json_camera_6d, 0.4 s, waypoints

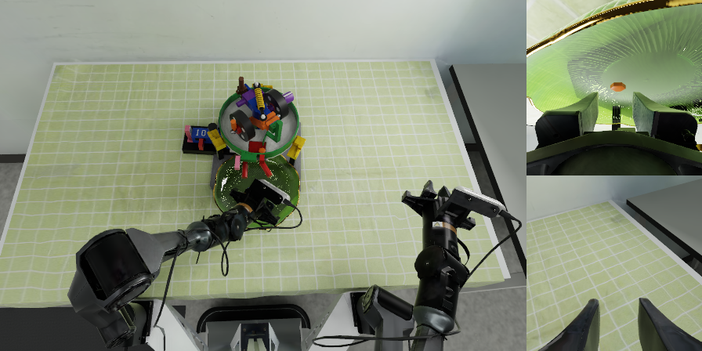R 386 30 698, 35 -57 74, 91 40 -13, 26. L 6 63 868, 39 -22 89, -82 -53 23, 35. Camera 868, 3 -41 -91
{"right": {"position": [0.386, 0.030, 0.698], "rotation": [0.222, -0.716, -0.662, 0.909, 0.398, -0.126], "gripper": 0.026}, "left": {"position": [0.006, 0.063, 0.868], "rotation": [-0.426, 0.818, 0.386, -0.815, -0.532, 0.229], "gripper": 0.035}}

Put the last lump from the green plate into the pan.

{"right": {"position": [0.386, 0.030, 0.698], "rotation": [0.222, -0.716, -0.662, 0.909, 0.398, -0.126], "gripper": 0.027}, "left": {"position": [0.015, 0.053, 0.901], "rotation": [-0.426, 0.819, 0.385, -0.821, -0.528, 0.217], "gripper": 0.035}}
